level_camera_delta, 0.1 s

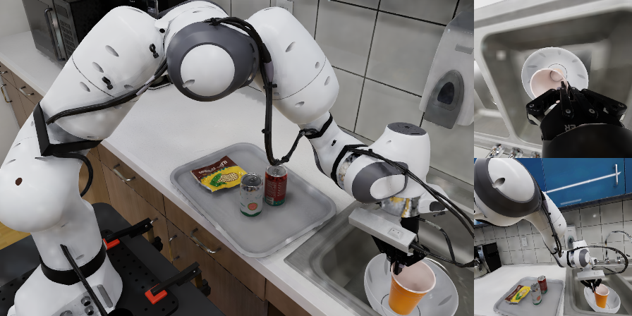R 357 728 595, 12 98 -14, -62 18 76, 8. Camera 724, 0 58 81, 100 0 0

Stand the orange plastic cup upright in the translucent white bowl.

R512511501497501499492
